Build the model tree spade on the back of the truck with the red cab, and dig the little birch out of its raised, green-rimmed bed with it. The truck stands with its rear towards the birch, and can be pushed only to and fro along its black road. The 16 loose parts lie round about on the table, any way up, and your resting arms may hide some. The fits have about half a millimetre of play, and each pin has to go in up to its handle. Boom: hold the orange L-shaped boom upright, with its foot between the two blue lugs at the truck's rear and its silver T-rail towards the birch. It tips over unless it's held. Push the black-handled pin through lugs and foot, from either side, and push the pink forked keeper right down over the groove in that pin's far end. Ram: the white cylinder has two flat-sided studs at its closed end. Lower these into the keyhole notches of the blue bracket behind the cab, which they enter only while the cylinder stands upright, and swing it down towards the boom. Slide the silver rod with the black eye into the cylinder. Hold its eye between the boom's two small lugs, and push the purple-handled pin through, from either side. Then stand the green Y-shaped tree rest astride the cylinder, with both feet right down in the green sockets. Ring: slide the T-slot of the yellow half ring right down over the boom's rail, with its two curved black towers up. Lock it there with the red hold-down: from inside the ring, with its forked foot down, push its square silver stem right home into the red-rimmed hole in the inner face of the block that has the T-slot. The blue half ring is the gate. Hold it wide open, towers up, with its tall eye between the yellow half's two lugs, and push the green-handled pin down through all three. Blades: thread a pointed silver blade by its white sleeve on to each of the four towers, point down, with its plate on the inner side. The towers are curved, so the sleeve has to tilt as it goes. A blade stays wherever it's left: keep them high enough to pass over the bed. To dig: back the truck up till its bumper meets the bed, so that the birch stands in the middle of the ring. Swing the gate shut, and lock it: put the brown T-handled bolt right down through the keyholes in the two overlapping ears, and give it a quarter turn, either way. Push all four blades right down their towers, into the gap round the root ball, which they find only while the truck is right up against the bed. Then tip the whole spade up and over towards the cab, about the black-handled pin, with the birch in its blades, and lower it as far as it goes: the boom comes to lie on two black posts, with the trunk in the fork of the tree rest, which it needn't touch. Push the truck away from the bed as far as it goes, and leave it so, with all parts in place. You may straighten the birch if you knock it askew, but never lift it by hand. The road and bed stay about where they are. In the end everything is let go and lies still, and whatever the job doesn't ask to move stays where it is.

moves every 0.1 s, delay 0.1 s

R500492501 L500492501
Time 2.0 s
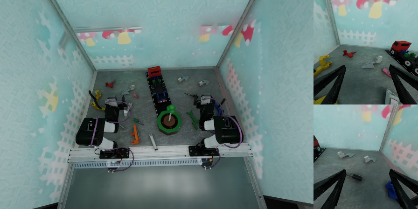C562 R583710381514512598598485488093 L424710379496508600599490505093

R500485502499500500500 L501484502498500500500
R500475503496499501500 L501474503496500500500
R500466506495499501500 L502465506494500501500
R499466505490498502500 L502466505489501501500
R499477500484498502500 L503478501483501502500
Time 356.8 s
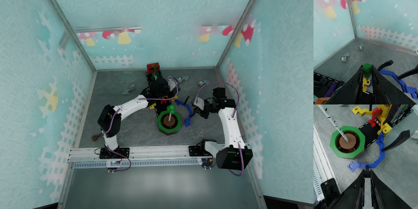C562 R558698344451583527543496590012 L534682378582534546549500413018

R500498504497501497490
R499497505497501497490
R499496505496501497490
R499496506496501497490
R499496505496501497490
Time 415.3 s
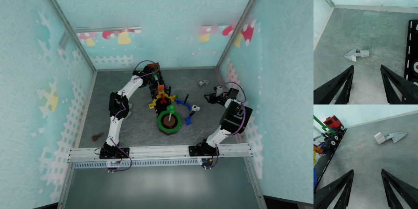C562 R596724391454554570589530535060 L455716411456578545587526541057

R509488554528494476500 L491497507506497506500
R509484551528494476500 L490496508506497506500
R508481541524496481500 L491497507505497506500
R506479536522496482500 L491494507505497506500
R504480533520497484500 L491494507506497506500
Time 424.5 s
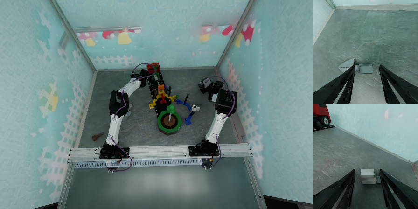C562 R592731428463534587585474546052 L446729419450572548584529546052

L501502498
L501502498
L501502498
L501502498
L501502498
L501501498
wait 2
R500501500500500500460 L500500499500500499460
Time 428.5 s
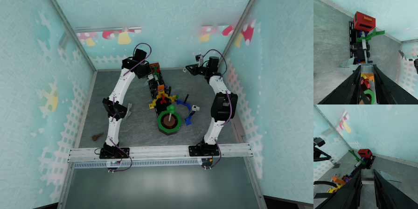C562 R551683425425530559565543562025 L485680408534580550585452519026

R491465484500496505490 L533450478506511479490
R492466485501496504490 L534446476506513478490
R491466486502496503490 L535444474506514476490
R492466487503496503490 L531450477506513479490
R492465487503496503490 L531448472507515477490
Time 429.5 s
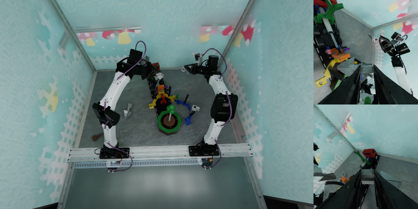C562 R548679423422529555562551560025 L500663393575556536560420500026

R496470489504497501490 L515484462511521475490
R496470489505497501490 L509494469512518478490
R496470489505497501490 L506491478513514482490
R496470489505497501490 L502491485512510485490
R496470489505497501490 L500487490512508488490
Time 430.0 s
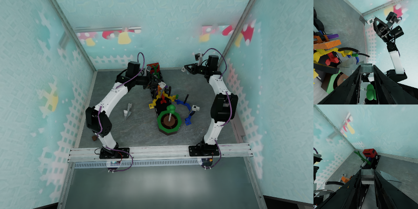C562 R548679423422529555562551560025 L502670381589541522543410492026

R496470489505497501490 L499488489511507489490
R496470489505497501490 L499487490510506491490
R496470489505497501490 L499488491509505492490
R496472490505497501490 L500486492509505493490
R497479493504498501490 L500485493508505494490
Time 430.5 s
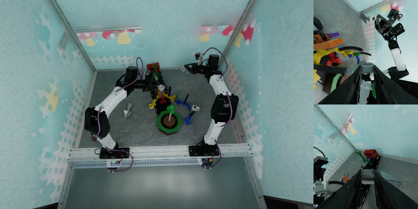C562 R548675421421528555561550562025 L501676379592534520537408487026

R498492497 L500485493508504494490
R500505500 L500485493507504495490
R500509502 L499488493507504495490
R500509502 L499487493507504495490
R500509502 L500486493507504495490
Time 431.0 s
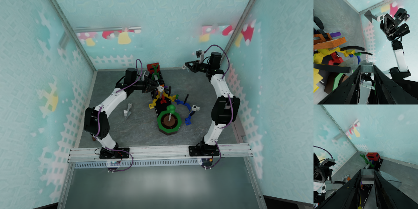C562 R547670420420525555559547565025 L499679379592533520536408486026

R500509502 L501483493507504496490
R501509502 L503480493508505496490
R501509502 L503479493508504496490
R500508502 L503479493507504496490
R500508502 L503479494507504495490
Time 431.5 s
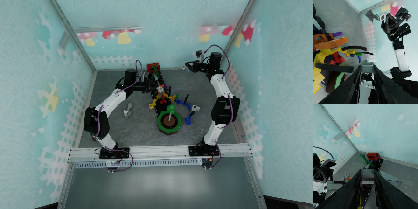C562 R547670420420525555559548565025 L499680379592533520536408486026

R500509502 L503479494507504496490
R500508502 L503479494507504496490
R500509502 L503480493506504496490
R500509502 L503480493506504496490
R501509502 L503479493507504496490
R501509502 L503480493506504496490
R501509502 L502480494506504496490
R501509502 L503480493506504496490
R501508502 L503480493507504496490
R501508502 L502480494506504496490
R500508502 L503480493506504496490
R500508502 L503480493506504496490
R501508502 L503480493507504496490
R501508502 L503480493506504496490
R501508502 L502480494506504496490
R500508502 L502480494506504496490
R501508502 L503480494507504496490
R501508502 L503480493507504496490
R501508502 L503480493506504496490
R501508502 L503480494507504496490
R501508502 L503480493506504496490
R500508502 L503480493507504496490
R500508502 L503480494506504496490
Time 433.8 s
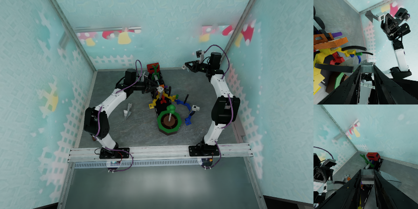C562 R547670420420525555559548565025 L499680379592532520535408485026

R500507501 L503480494506504496490
R500505501 L503480493507504496490
R500504501 L503480493506504496490
R500504501 L503480493506504496490
R500504501 L503480493507504496490
R500504501 L503480494507504496490
R500504501 L503480493506504496490
R500504501 L503480493506504496490
R500503500 L503480493506504496490
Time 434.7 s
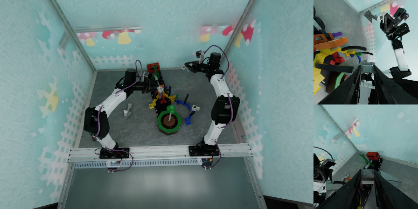C562 R547671420420525554559548564025 L499680379592532520535408485026

L503480494506504496490
L503480494507504496490
L502481494506504496490
L502482495506503496490
L502483496506503497490
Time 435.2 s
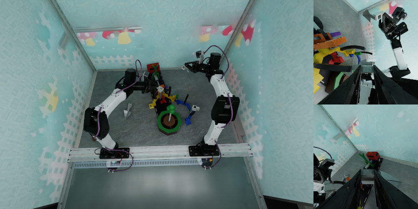C562 R547671420420525554559549564025 L499679378593531520534407485026

L502484496506503497490
L502485496505503497490
L502485496505502497490
L502485496505502497490
L502486497505502497490
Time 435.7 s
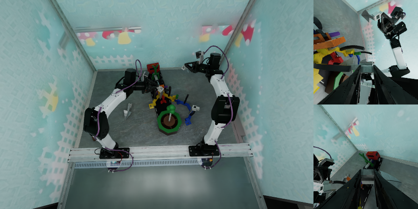C562 R547672420420526554559549564025 L499678378593531519534407484026

L502486497505502497490
L502487497504502498490
L502488496504502498490
L502488496504502498490
L502488496504502498490
L502488496504502498490
L502488496504502498490
L502488497504502498490
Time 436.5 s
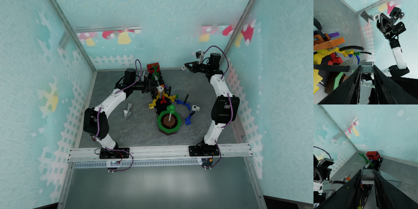C562 R547672420420526554559549564025 L499677378593530520534407483026

L502490497503502498490
L502493499503502498490
L502495500
L502496500
L502497500
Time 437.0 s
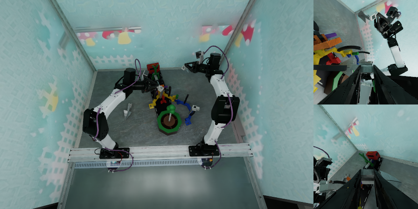C562 R547672420420526554559549564025 L499675377594528519532407480026

L501497500
L501498500
L501498500
L502498500
L501498500
L501498500
L501498500
L501498500
L501498500
L501498500
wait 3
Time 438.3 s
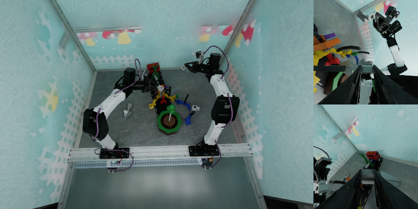C562 R547672420420526554559549564025 L499675377594527519531407479026

hold
L498502502
L496504504
L494506505500500501490
L491509507
L490511507
L491513507499500502490
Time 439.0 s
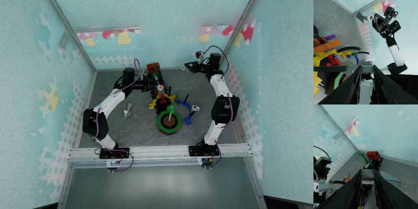C562 R547672420420526554559549564025 L498674378595527519531408477026

L493514505
L494516505497500502490
L494518506496500502490
L494519506496500503490
L495519505495500503490
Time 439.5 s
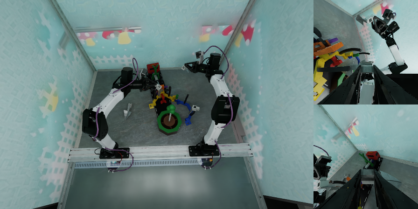C562 R547672420420526554559549564025 L496674379595526520531409473026

L497519504494500503490
L498519503494500502490
L499518503494500502490
L499517504494499502490
L499518504494499502490
L499518504494499502490
L499518504494499502490
L499518504493499502490
L499518504493499502490
L499516504494499502490
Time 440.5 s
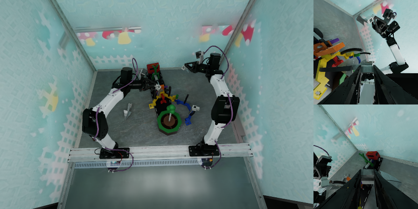C562 R547672420420526554559549564025 L495675380594526520531409472026

L498514503495499502490
L498512502495499502490
L498512502495499502490
L498512502495499502490
L498512502495499502490
L498512502495499502490
L498512502495499501490
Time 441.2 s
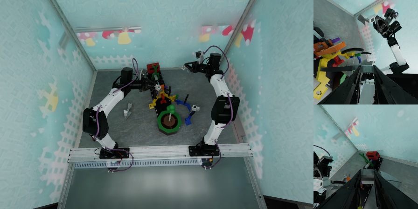C562 R547672420420526554559549564025 L495676380594527519532409474026

L499509502496500501490
L499505501
L500503500
hold
hold
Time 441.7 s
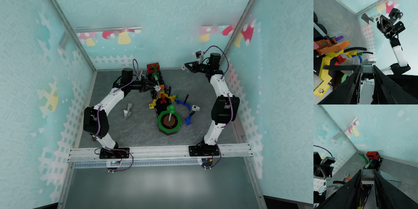C562 R547672420420526554559549564025 L494679380594529519533408477026

hold
L500502501
L498505501
L498504501
L498505501
L498507501
L499507500
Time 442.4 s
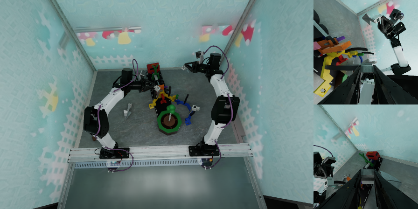C562 R547672420420526554559549564025 L494680381594529519533408478026

L498509501
L498511501
L498510501
L498509501
L499506501
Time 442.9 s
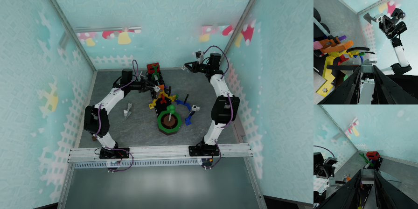C562 R547672420420526554559549564025 L493682381594529518533408479026

L500503500
L500502500
L500502500
L500502500
L500502500
L500502500
L500502500
hold
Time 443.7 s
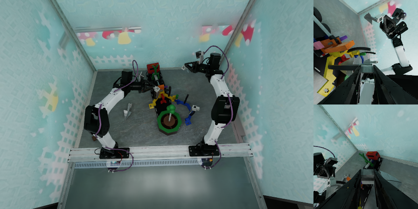C562 R547672420420526554559549564025 L493683382594529518533408478026

hold
hold
L499502500500499501490
L498505501
L497507502498498502490
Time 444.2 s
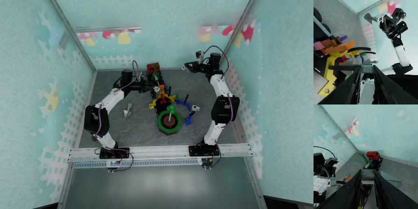C562 R547672420420526554559549564025 L493684382594529518533408477026

L497509502498497502490
L497510503497497501490
L496512503496497501490
L496514504495497500490
L495516504493497499490
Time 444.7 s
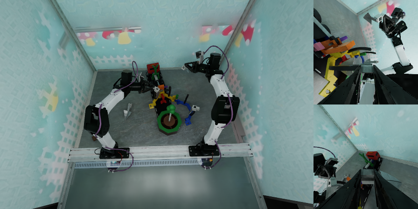C562 R547672420420526554559549564025 L493684382594527518531408476026

L494517505492497497490
L494519505492498496490
L494519505491498496490
L495519505491498497490
L496518505492497500490
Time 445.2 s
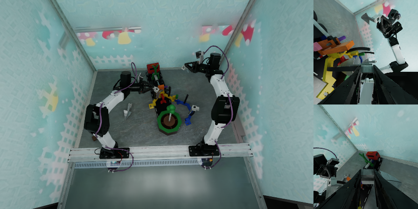C562 R547672420420526554559549564025 L492685382596521517525406476025

L497518504493497501490
L497518504493497502490
L497518504493497503490
L497518504494497503490
L497518504494497503490
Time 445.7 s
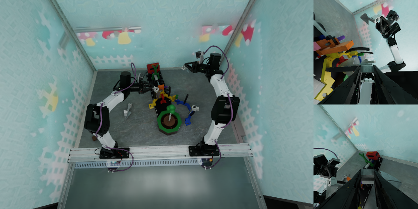C562 R547672420420526554559549564025 L492685382597519516522405477025

L497518504494496503490
L497518504494496503490
L497518504494497503490
L497518504494497503490
L497518504494497503490
L497518504494497503490
L497518504494497504490
L497518504494496504490
L497518504494496503490
L497518504494496503490
L497518504494497504490
L497518504494497504490
